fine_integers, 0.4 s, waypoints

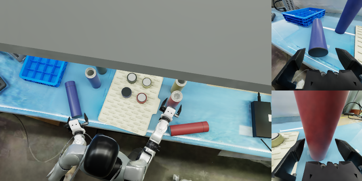R 418 -239 68, 97 -16 -20, -17 -99 -1, 84. L 179 265 55, 79 49 -37, 54 -84 3, 84. Camera 53 -124 1328, 28 9 -96, 30 -95 0
41807,-23854,6790,23481,-2047,19196,8361,17904,26514,5507,-22821,-6946,-15544,8434

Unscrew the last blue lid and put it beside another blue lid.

42042,-23763,7481,23263,-1940,19547,8480,21280,29333,3199,-22858,-6915,-15186,7431
